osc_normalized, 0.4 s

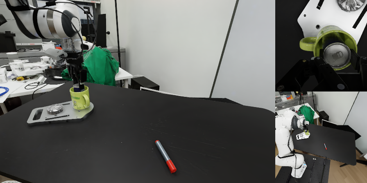R 599 133 132, -3 0 -100, 50 87 -2, 52. Camera 43 -263 408, 89 17 -43, 20 -98 3

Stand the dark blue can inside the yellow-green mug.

[0.003, -0.001, 0.003, -0.004, -0.007, 0.002, -1.00]
